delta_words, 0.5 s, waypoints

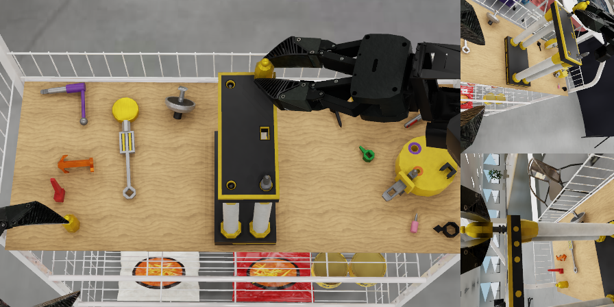R 42 763 389, -90 37 24, -26 0 -96, 19. L -179 837 189, 78 55 32, 17 30 -94, 78. Camera 1025, 0 94 35, 100 0 0

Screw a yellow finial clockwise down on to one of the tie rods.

R down 14 away 1 tipaway 0 close 19 L right 0 open 1
